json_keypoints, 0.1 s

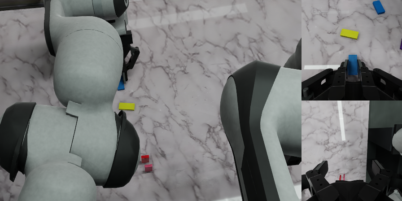R 319 -223 301, -3 2 -100, -100 2 3, 85. L 624 50 24, -52 -2 -85, -5 100 0, 17. Camera 111 25 945, 42 -5 -91, -12 -99 0
{"right": {"points": [322.6, -224.9, 421.4, 371.1, -224.0, 299.8, 266.4, -221.9, 303.2]}, "left": {"points": [685.9, 53.2, 127.0, 622.7, 69.0, 24.6, 624.5, 31.8, 24.4]}}

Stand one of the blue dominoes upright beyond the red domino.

{"right": {"points": [322.4, -224.9, 421.6, 371.0, -224.2, 300.1, 266.3, -221.9, 303.4]}, "left": {"points": [683.8, 52.4, 141.8, 620.0, 59.7, 40.0, 621.8, 39.8, 39.4]}}
